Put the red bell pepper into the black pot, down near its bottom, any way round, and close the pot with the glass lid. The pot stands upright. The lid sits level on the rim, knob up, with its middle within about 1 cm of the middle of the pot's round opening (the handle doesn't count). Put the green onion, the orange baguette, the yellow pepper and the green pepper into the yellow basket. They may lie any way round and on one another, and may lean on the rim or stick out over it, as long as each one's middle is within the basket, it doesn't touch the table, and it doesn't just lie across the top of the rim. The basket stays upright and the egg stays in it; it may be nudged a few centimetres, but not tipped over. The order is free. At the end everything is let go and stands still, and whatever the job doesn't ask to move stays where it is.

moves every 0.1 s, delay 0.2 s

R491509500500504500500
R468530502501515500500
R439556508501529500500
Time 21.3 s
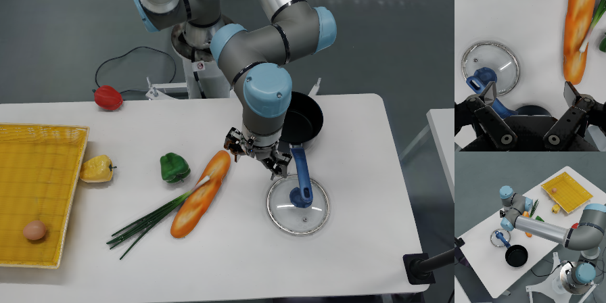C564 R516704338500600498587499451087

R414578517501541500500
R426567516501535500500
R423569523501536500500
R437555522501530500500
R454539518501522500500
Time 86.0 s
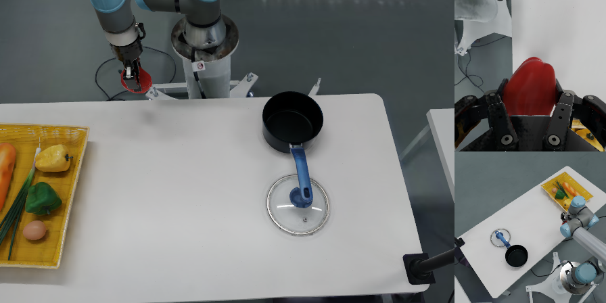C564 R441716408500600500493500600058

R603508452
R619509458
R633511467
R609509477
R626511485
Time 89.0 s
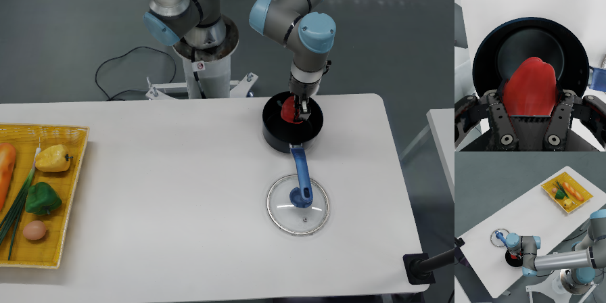C564 R548729393501600500493500600058

R498523500
R498523501
R498523501
R499524501
R499525501
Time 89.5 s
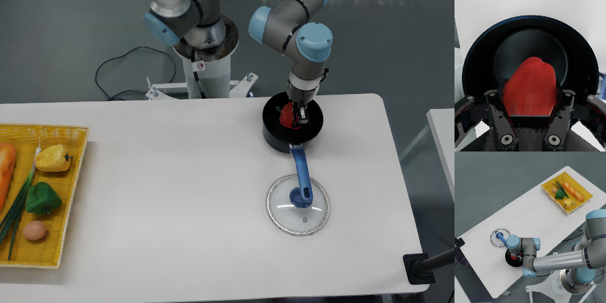C564 R548736393501600500493500600058

R499526501
R499526501
R498526500
R498522500
R498518500
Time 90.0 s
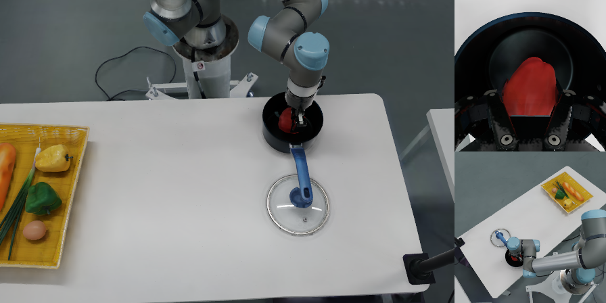C564 R548743393501600500493500600058

R498514501
R499509501501500501514
R499506501501500501512
R499504501501500501512
R499502501500500500512
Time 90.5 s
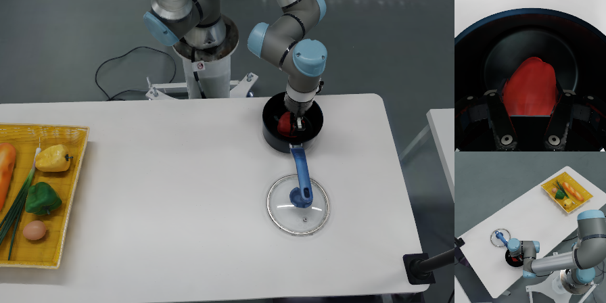C564 R547748393500600500493500600058

R499501500500500500512
hold
hold
hold
hold
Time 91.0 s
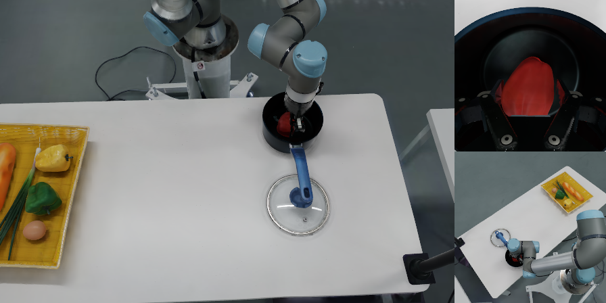C564 R547749393500600500493500600070

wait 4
R501475500
R501451500
R501427500500500500518
R501411499500500500518
R501428500500500500518
R501448500500500500518
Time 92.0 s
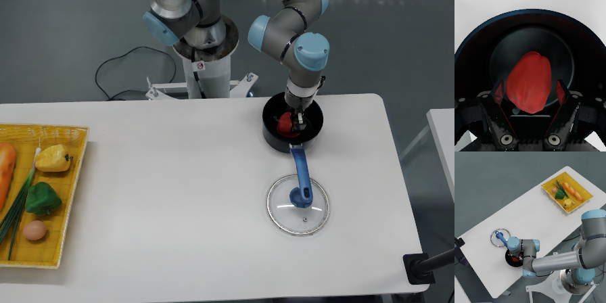C564 R547740393500600500493500600070

R500469500500500500509
R501484500
R501492500
R501495500
R501497500
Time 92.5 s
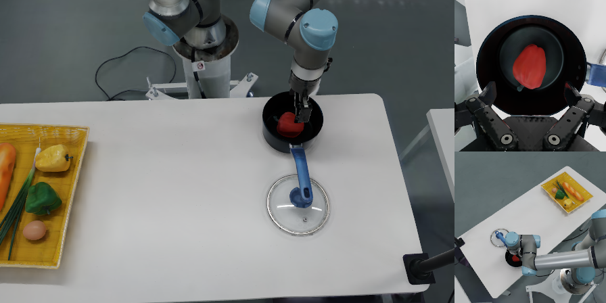C564 R547725393500600500493499600088

hold
hold
hold
hold
hold
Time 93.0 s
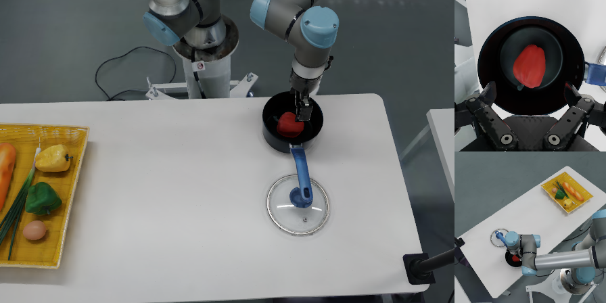C564 R547724393500600500493500600088

R501501498500501500500
R502500494500505500500
R504499488500510500500
R506498480500517500500
R508497471500524500500
R510496463500530500500
R511496455500536500500
R511496448500541500500
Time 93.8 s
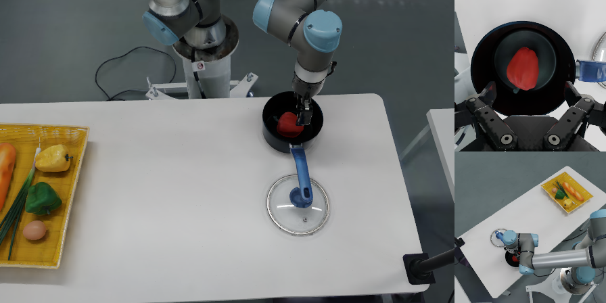C564 R549723389500600500505500600088

R511497442500545500500
R509499437500548500500
R508500434500550500500
R505502431500552500500
R503504431501552500500
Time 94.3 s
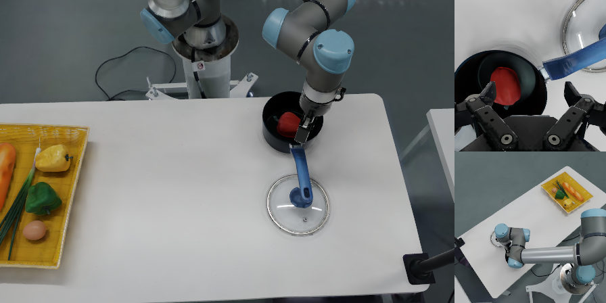C564 R552722373500600500547500589088

R500506431501551500500
R498508433501550500500
R496509437501547500500
R494509442500544501500
R493509448500539501500
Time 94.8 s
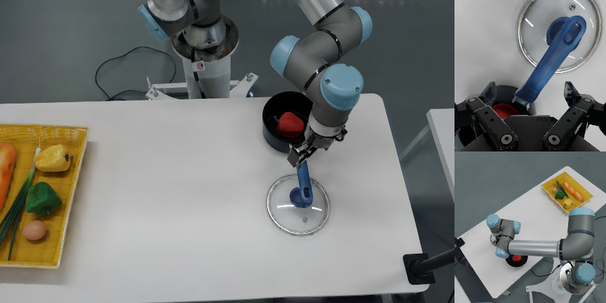C564 R553723353501600500585500552088

R492509456500534501500
R492508464500527501500
R494506474500520500500
R495505483500512500500
R497503490500507500500
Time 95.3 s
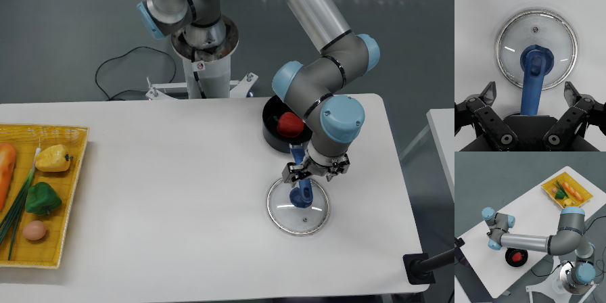C564 R552725338500600500599500516088

R498502495500504500500
R499502497
R499501499
hold
hold
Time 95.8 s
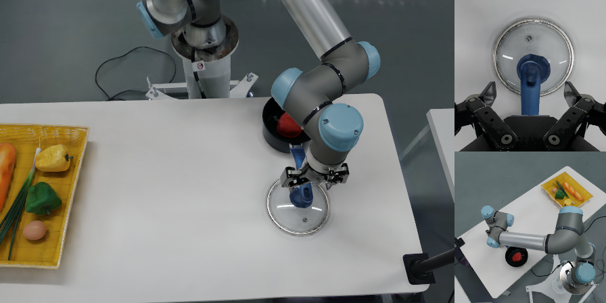C564 R551726335500600500600500507088

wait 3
R500506500
R500512500
R500518500
R500523501
R499525501
R499525501
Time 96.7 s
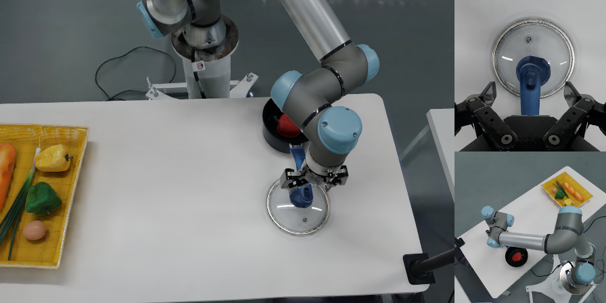C564 R551728334500600500600500507088

R499525501
R500525501
R500525501
R500525501
R500526501
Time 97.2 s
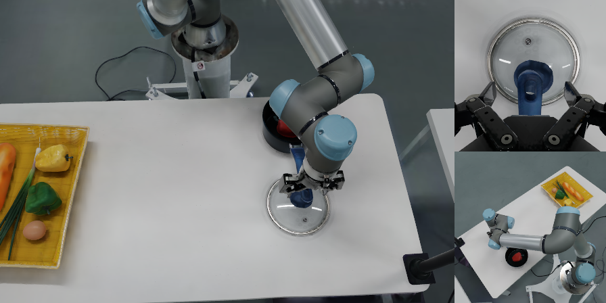C564 R551735334500600500600500507088

R500525501
R500520501
R500516501
R500511501501499500460
R500507501501499500460
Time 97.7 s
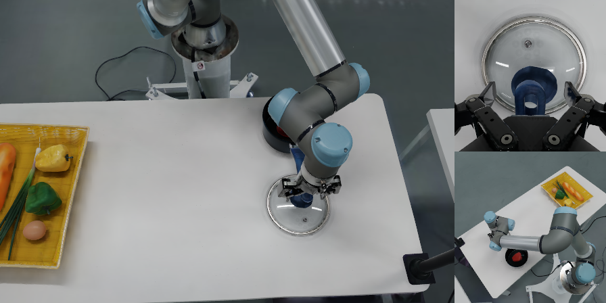C564 R551742334500600500600500507088

R499504501501499500460
R500502501
R500501501500500500460
R500500501500500500460
R500500501500500500460
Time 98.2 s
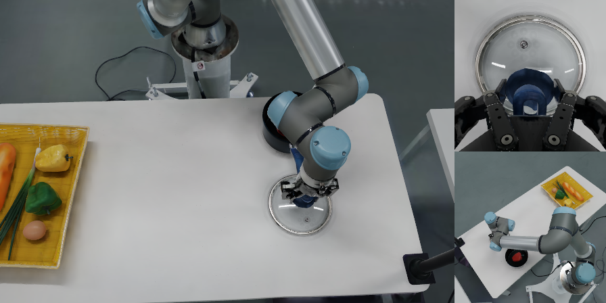C564 R551745335500600500600500507062

R500500501500500500460
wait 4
R500496494
R501492488
R501492483
R502491478
R502493476
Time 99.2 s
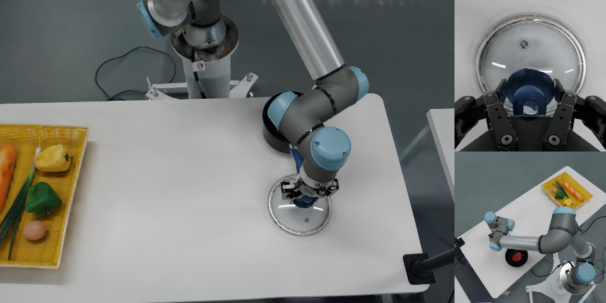C564 R551744334500600500600500507062

R502494475
R502495474
R502495474
R502495474
R502495474
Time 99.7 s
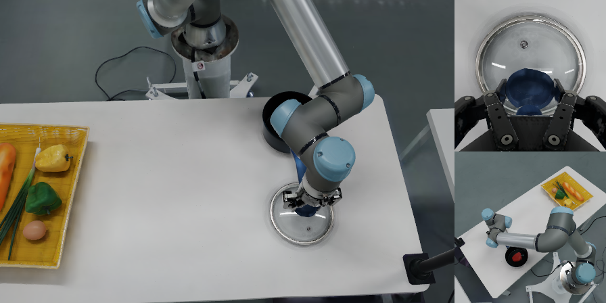C564 R551742327500600500600500507062

R502496480
R503485465
R504473450
R505459438
R505448431
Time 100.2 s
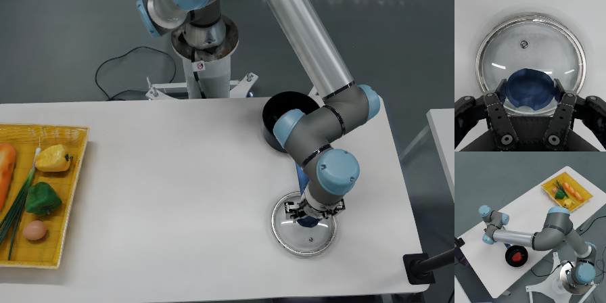C564 R552741319500600501600500507062

R504433443
R503420457
R501435473
R499439499
R497445521
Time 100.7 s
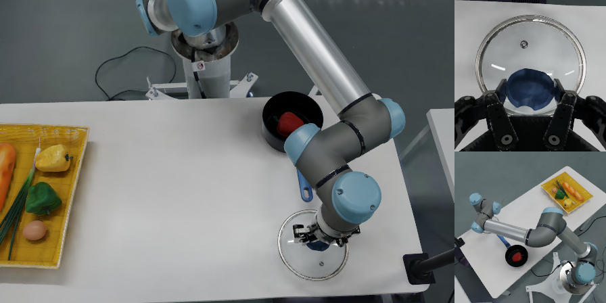C564 R553725302500600501600500507062

R497459524
R499468520
R499482513
R500490507
R500494503
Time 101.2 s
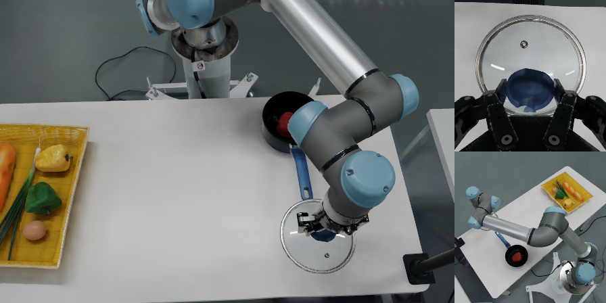C564 R553711305500600501600500507062

R500495502
R500496501
R500498500
hold
hold
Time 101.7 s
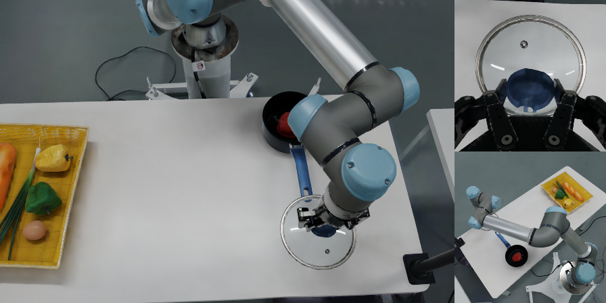C564 R553709306500600500600500507062

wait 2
R501500502
R504498510
R509496522
R513494538
R517492555
R518492571
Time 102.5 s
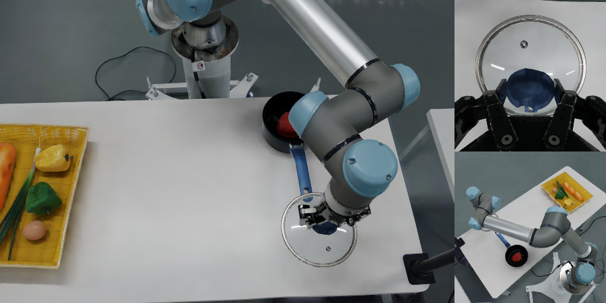C564 R554708308500600500600500507062

R517493586
R513496599
R507501610
R499506617
R491511620
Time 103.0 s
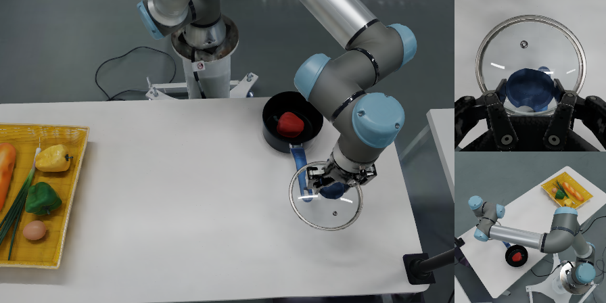C564 R559706330500600500600500507062

R483517620
R477521616
R472525609
R469527599
R469527585
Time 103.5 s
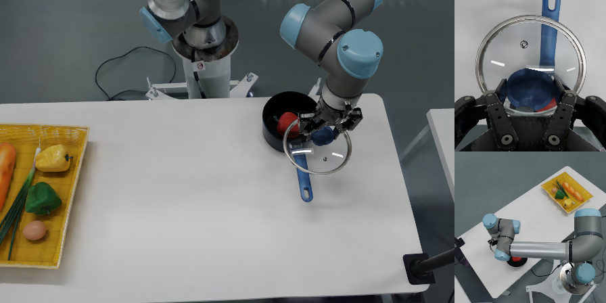C564 R557709365500600500600500507062

R472524569
R478519550
R486513532
R492508519
R496504510
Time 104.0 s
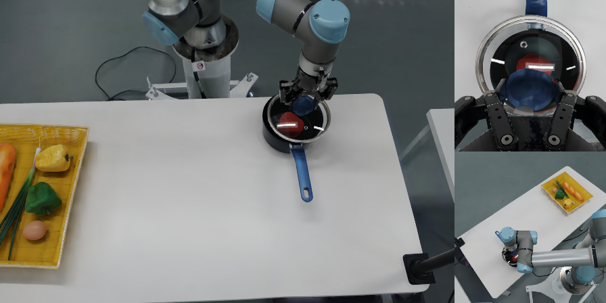C564 R549716390500600500600500507062

R498502505
R499501502
hold
hold
hold
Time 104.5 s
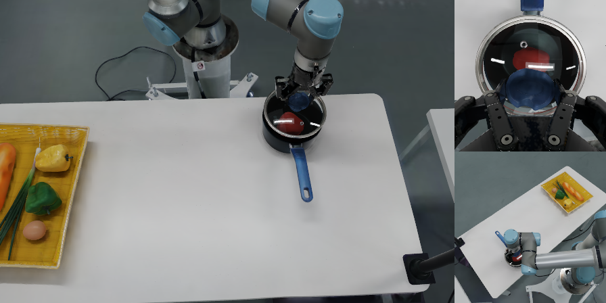C564 R547717393500600500600500507062

R500504500
R500506500
R500508500
R500510500
R500510500
R500510500
R500509500
R500508499
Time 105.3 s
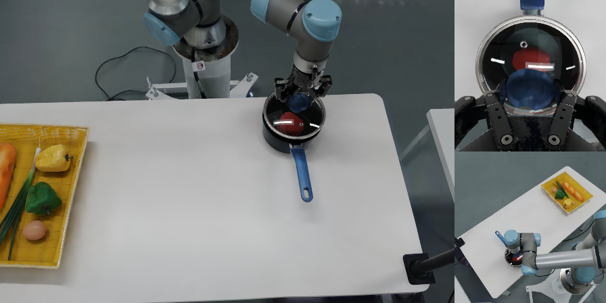C564 R547719393500600500600500507062

R500508499
R500507499
R500506500
R499506500
R499505500
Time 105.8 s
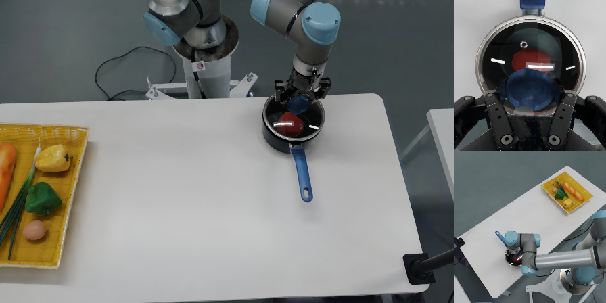C564 R547722393500600500600500507062

R499505500
R500505499
R500505499
R500505499
R500505499
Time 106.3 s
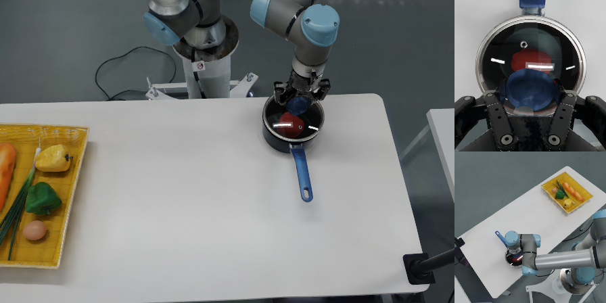C564 R547723393500600500600500507062

R500505499
R499505500
R499504500
R499504500500500500526
R500503499500500500526
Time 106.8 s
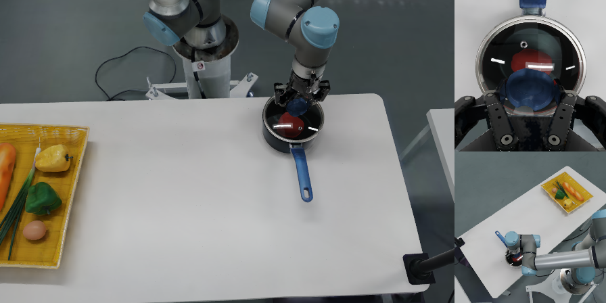C564 R547724393500600500600500507062

R500502499500500500526
R500502499500500501526
R500501499500500501526
R499501500500500501510
hold
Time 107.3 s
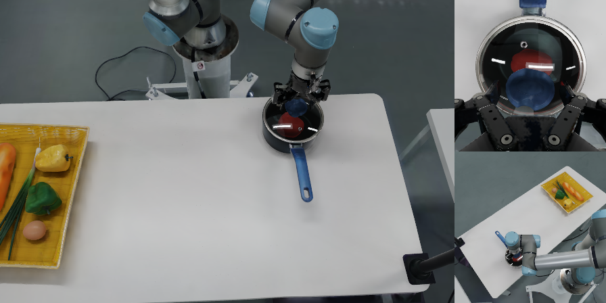C564 R547725393501600500600499507083

hold
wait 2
R501475500
R501451500
R501427500
R500412500
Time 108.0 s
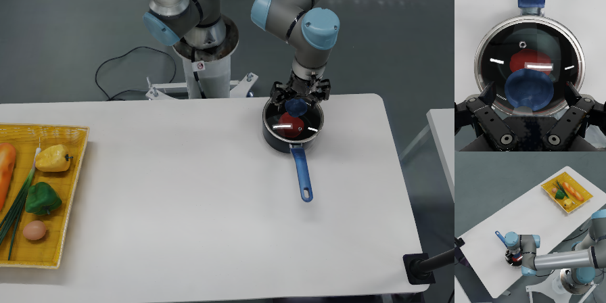C564 R547724393499600500600501507088

R499429500
R499449501
R499471501
R499485501
R499493500
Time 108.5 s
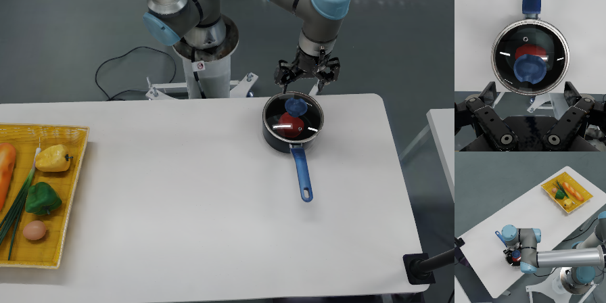C564 R547703393499600500600501507088

R500496500
hold
hold
hold
hold
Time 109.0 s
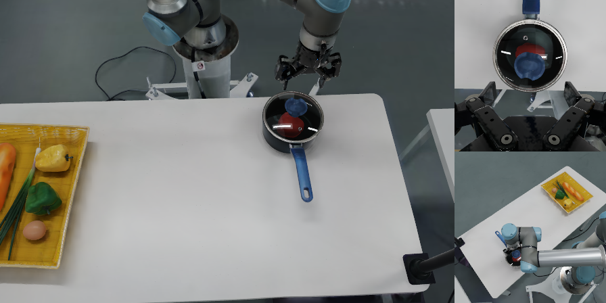C564 R547700393500600500600500507088

hold
hold
hold
hold
hold
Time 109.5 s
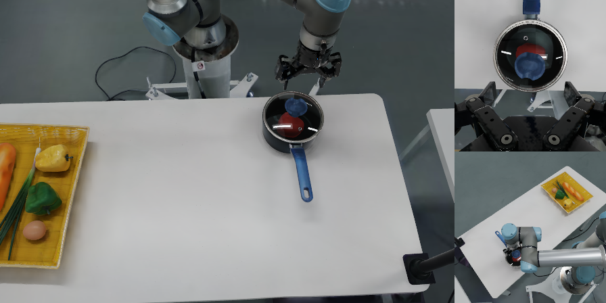C564 R547700393500600500600500507088

hold
hold
hold
hold
hold
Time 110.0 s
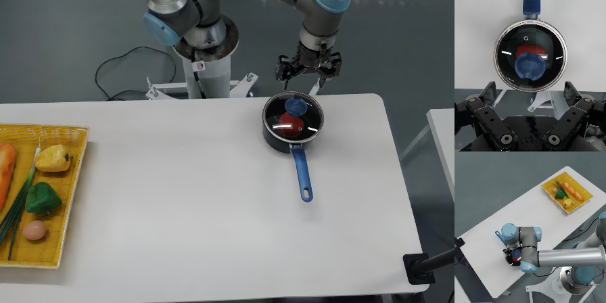C564 R547700393500600500600500507088

hold
hold
hold
hold
hold
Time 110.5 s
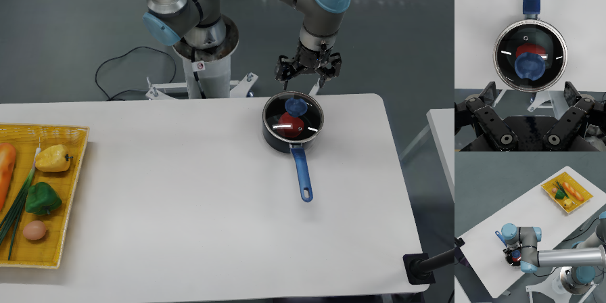C564 R547700393500600500600500507088

done
